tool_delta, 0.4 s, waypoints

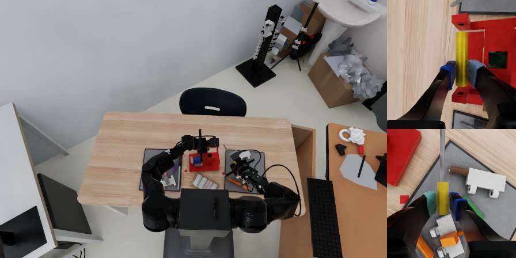R 202 1167 415, -17 79 59, 88 -15 45, 12. L 54 1114 489, 49 84 25, 5 26 -97, 14. Camera 1246, -2 88 47, 100 2 0

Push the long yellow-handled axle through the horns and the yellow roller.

R521539498505519446488 L500500500500500500486
